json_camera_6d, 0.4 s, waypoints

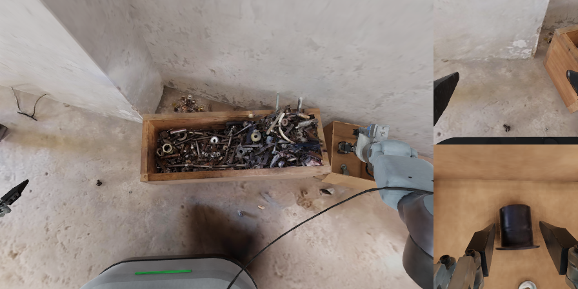R 547 9 855, 19 -7 98, 98 12 -18, 47. L -486 71 468, 19 -63 76, 97 22 -6, 101. Camera 868, 0 -27 -96
{"right": {"position": [0.547, 0.009, 0.855], "rotation": [0.101, -0.991, -0.093, 0.977, 0.116, -0.178], "gripper": 0.047}, "left": {"position": [-0.486, 0.071, 0.468], "rotation": [0.133, -0.747, -0.651, 0.973, 0.222, -0.055], "gripper": 0.101}}

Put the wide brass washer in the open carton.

{"right": {"position": [0.522, -0.006, 0.703], "rotation": [0.029, -0.995, -0.095, 0.984, 0.046, -0.173], "gripper": 0.048}, "left": {"position": [-0.486, 0.071, 0.468], "rotation": [0.133, -0.747, -0.651, 0.973, 0.222, -0.055], "gripper": 0.101}}
